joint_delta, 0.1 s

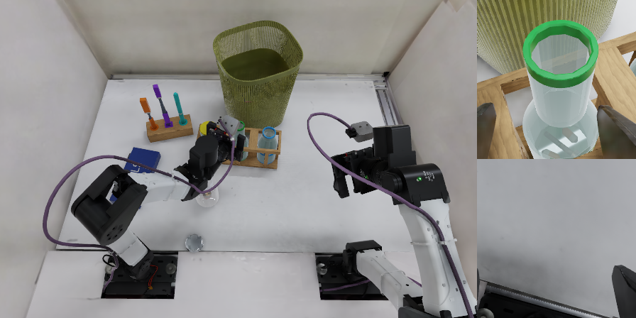R joints 8 50 67 -71 -6 -8, 180 -265 229, 55 18 -81, 32 -95 0, 81. L joints -41 93 40 44 -14 -1, 375 37 145, 88 -44 -16, -45 -89 -2, 61. Camera -167 14 940, 50 1 -87, 0 -100 -1

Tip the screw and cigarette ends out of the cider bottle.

R500500500500500500501 L502519534513517499501
